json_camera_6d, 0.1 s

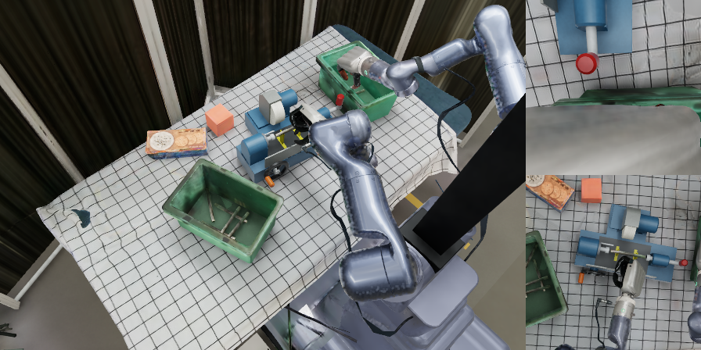R 283 -301 1244, -4 55 84, -46 -75 47, 33, tips -13 93 120, -28 120 144, -27 72 89, -41 85 76, -54 84 63. L 99 -114 1159, -47 51 72, 5 -80 59, 27, tips 1 98 113, 18 124 136, 22 85 85, 38 88 75, 62 88 84. Camera 1081, 0 -53 -85
{"right": {"position": [0.283, -0.301, 1.244], "rotation": [-0.885, 0.371, -0.282, -0.465, -0.751, 0.470], "gripper": 0.033, "thumb": [-0.013, 0.093, 0.120], "index": [-0.028, 0.120, 0.144], "middle": [-0.027, 0.072, 0.089], "ring": [-0.041, 0.085, 0.076], "little": [-0.054, 0.084, 0.063]}, "left": {"position": [0.099, -0.114, 1.159], "rotation": [-0.884, -0.311, -0.349, 0.047, -0.803, 0.595], "gripper": 0.027, "thumb": [0.001, 0.098, 0.113], "index": [0.018, 0.124, 0.136], "middle": [0.022, 0.085, 0.085], "ring": [0.038, 0.088, 0.075], "little": [0.062, 0.088, 0.084]}}

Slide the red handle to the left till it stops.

{"right": {"position": [0.265, -0.278, 1.227], "rotation": [-0.876, 0.399, -0.271, -0.481, -0.768, 0.423], "gripper": 0.041, "thumb": [-0.013, 0.093, 0.120], "index": [-0.028, 0.120, 0.144], "middle": [-0.027, 0.072, 0.089], "ring": [-0.041, 0.085, 0.076], "little": [-0.054, 0.084, 0.063]}, "left": {"position": [0.100, -0.103, 1.154], "rotation": [-0.846, -0.417, -0.331, 0.122, -0.756, 0.643], "gripper": 0.035, "thumb": [0.001, 0.098, 0.113], "index": [0.018, 0.124, 0.136], "middle": [0.022, 0.085, 0.085], "ring": [0.038, 0.088, 0.075], "little": [0.062, 0.088, 0.084]}}
